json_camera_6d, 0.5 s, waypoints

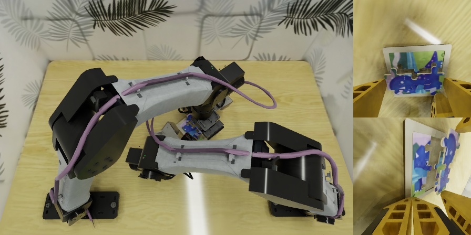R 56 86 632, 43 -15 89, 56 -73 -40, 0. L 70 11 640, 3 35 94, 62 73 -29, 82. Camera 633, 1 -37 -93
{"right": {"position": [0.056, 0.086, 0.632], "rotation": [-0.709, -0.666, 0.233, 0.556, -0.731, -0.396], "gripper": 0.000}, "left": {"position": [0.070, 0.011, 0.640], "rotation": [0.785, -0.588, 0.196, 0.619, 0.729, -0.291], "gripper": 0.082}}

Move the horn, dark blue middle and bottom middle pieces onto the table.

{"right": {"position": [0.056, 0.086, 0.632], "rotation": [-0.709, -0.666, 0.232, 0.556, -0.730, -0.396], "gripper": 0.000}, "left": {"position": [0.022, -0.075, 0.658], "rotation": [0.809, -0.557, 0.190, 0.588, 0.752, -0.298], "gripper": 0.082}}
